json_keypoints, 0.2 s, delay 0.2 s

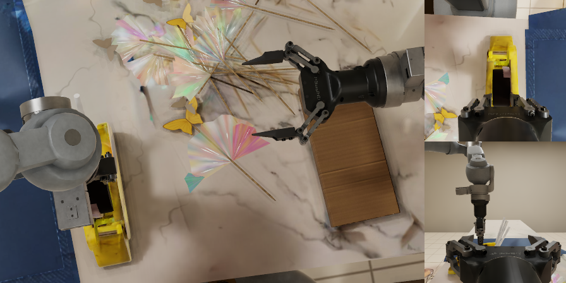R 390 -60 224, 0 100 0, 100 0 -1, 102. L 320 183 104, 0 0 -100, -6 100 0, 34. Camera 153 21 1168, 19 -2 -98, -13 -99 0
{"right": {"points": [389.9, -179.8, 224.3, 329.2, -59.8, 224.8, 450.8, -59.9, 224.0]}, "left": {"points": [319.3, 183.1, 223.6, 318.2, 209.7, 103.5, 321.6, 155.4, 103.8]}}

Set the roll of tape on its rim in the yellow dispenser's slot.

{"right": {"points": [389.9, -179.9, 224.3, 329.2, -59.8, 224.8, 451.0, -60.0, 224.0]}, "left": {"points": [319.9, 183.3, 273.7, 317.2, 223.4, 153.8, 322.3, 143.5, 153.7]}}
